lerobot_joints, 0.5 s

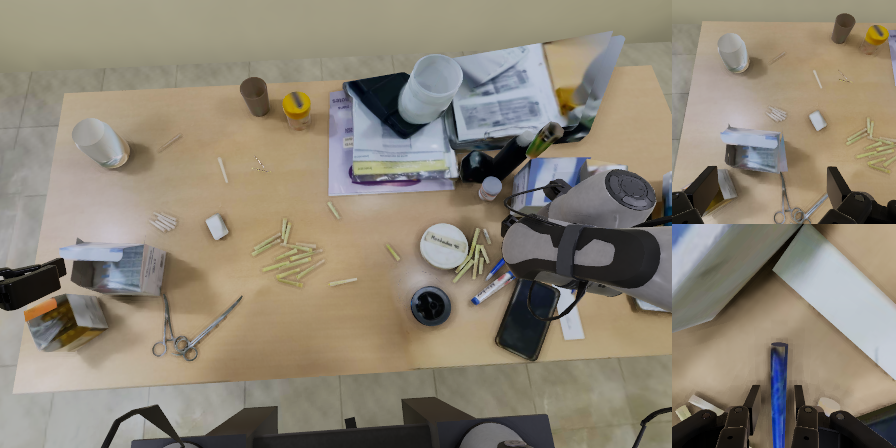R joints -20 13 3 -149 0 162 32, 417 -425 14, 0 1 -100, -76 -65 0, 32. L joints 5 -65 7 -162 2 126 8, 347 364 388, 49 -1 -87, 0 -100 1, 88. Camera 235 -11 839, 31 -2 -95, -6 -100 0
{"right_j1.pos": -19.8, "right_j2.pos": 13.4, "right_j3.pos": 3.2, "right_j4.pos": -149.3, "right_j5.pos": -0.1, "right_j6.pos": 162.4, "right_j7.pos": 32.5, "right_grip.pos": 36, "left_j1.pos": 5.0, "left_j2.pos": -64.7, "left_j3.pos": 7.0, "left_j4.pos": -162.0, "left_j5.pos": 1.6, "left_j6.pos": 126.4, "left_j7.pos": 7.7, "left_grip.pos": 100}

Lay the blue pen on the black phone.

{"right_j1.pos": -19.8, "right_j2.pos": 13.8, "right_j3.pos": 3.2, "right_j4.pos": -149.2, "right_j5.pos": -0.1, "right_j6.pos": 162.8, "right_j7.pos": 32.5, "right_grip.pos": 33, "left_j1.pos": 5.0, "left_j2.pos": -64.7, "left_j3.pos": 7.0, "left_j4.pos": -162.0, "left_j5.pos": 1.6, "left_j6.pos": 126.4, "left_j7.pos": 7.7, "left_grip.pos": 100}
